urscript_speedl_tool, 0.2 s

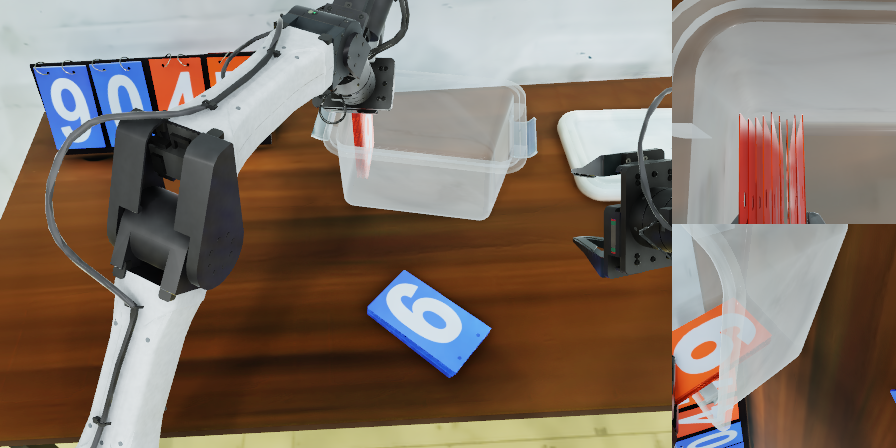R 254 490 414, -34 62 71, 6 76 -64, 73. L 20 542 664, 15 78 61, 98 -6 -17, 15. Camera 700, -2 78 63, 100 3 0

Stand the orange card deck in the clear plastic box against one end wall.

speedl(in_tool([0.001, 0.001, 0.001, 0.00, 0.00, 0.00]), a=5) # right
rq_move(66) # right
speedl(in_tool([-0.015, -0.008, 0.018, -0.02, -0.04, -0.01]), a=5) # left
rq_move(231) # left
